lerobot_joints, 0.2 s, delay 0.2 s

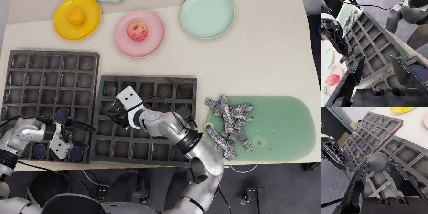R joints -60 -33 32 -2 94 57 -14, 310 51 117, 33 80 -50, 70 -56 -45, 49. L joints -62 86 -66 5 -32 -47 -65, 228 138 114, -8 -71 -70, -72 53 -46, 58. Camera 147 -203 867, 22 16 -96, 2 -99 -16
{"right_j1.pos": -60.3, "right_j2.pos": -33.0, "right_j3.pos": 31.8, "right_j4.pos": -1.6, "right_j5.pos": 93.6, "right_j6.pos": 56.6, "right_j7.pos": -13.8, "right_grip.pos": 59, "left_j1.pos": -61.9, "left_j2.pos": 86.3, "left_j3.pos": -66.3, "left_j4.pos": 5.4, "left_j5.pos": -31.9, "left_j6.pos": -46.9, "left_j7.pos": -64.6, "left_grip.pos": 71}

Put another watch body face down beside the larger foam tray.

{"right_j1.pos": -72.6, "right_j2.pos": -18.5, "right_j3.pos": 35.0, "right_j4.pos": 13.3, "right_j5.pos": 93.1, "right_j6.pos": 63.5, "right_j7.pos": -29.7, "right_grip.pos": 45, "left_j1.pos": -62.4, "left_j2.pos": 94.5, "left_j3.pos": -67.1, "left_j4.pos": 1.2, "left_j5.pos": -24.2, "left_j6.pos": -45.4, "left_j7.pos": -69.0, "left_grip.pos": 71}
